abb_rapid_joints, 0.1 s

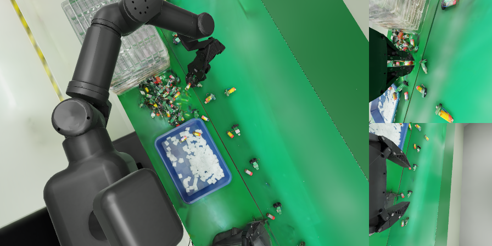R joints 25 -12 -32 -156 -2 72 43, 371 -332 234, 78 22 -59, 27 -96 0, 108. L joints 94 125 58 -75 173 48 56, 334 324 54, -32 -14 -94, 43 -90 -1, 16. Camera 207 89 1047, 3 7 -100, 93 -38 0
T_ROB_R: MoveAbsJ [25.0,-12.0,-31.7,-155.6,-2.4,72.2,43.0], vmax, fine, tool0;
T_ROB_R: g_MoveTo 108.0;
T_ROB_L: MoveAbsJ [93.5,125.0,58.1,-75.1,173.5,48.3,55.9], vmax, fine, tool0;
T_ROB_L: g_MoveTo 16.0;

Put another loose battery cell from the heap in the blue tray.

T_ROB_L: MoveAbsJ [90.9,123.7,58.5,-85.0,176.6,40.5,59.8], vmax, fine, tool0;
T_ROB_L: g_MoveTo 0.0;
